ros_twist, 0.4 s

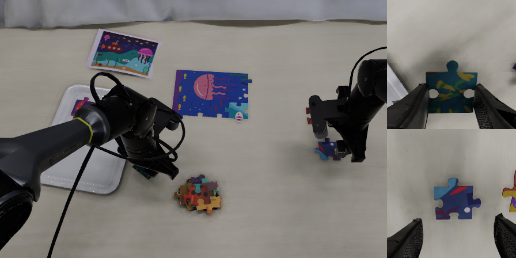R 354 -308 58, 0 -3 -100, 100 0 0, 63. L 291 100 54, 0 0 -100, -60 -80 0, 44. Camera 4 -1 754, 47 0 -88, 1 -100 0

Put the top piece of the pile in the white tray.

right_twist: {linear: {x: 0.000, y: 0.000, z: 0.000}, angular: {x: 0.00, y: 0.00, z: 0.00}}
right_gripper: {position: 0.063}
left_twist: {linear: {x: 0.129, y: 0.266, z: -0.004}, angular: {x: -0.08, y: 0.00, z: 0.68}}
left_gripper: {position: 0.038}
